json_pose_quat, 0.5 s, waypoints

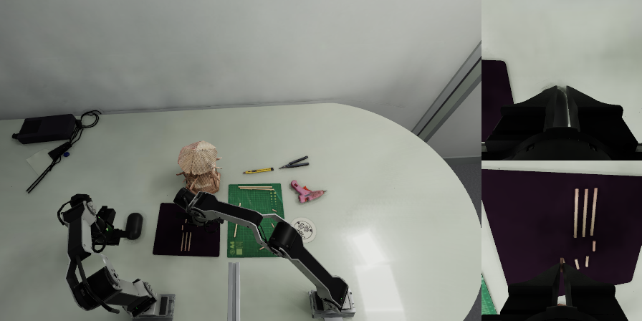R 271 153 53, 15 25 -96, 4 97 25, 3. L 192 428 95, -1 0 -100, 2 100 0, 12. Camera -106 -19 1015, 56 0 -83, -2 -100 -2
{"right": {"position": [0.271, 0.153, 0.053], "rotation": [0.073, 0.028, 0.989, 0.126], "gripper": 0.003}, "left": {"position": [0.192, 0.428, 0.095], "rotation": [0.003, -0.010, -1.000, -0.001], "gripper": 0.012}}

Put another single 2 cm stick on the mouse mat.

{"right": {"position": [0.270, 0.186, 0.034], "rotation": [0.081, 0.012, 0.986, 0.147], "gripper": 0.000}}
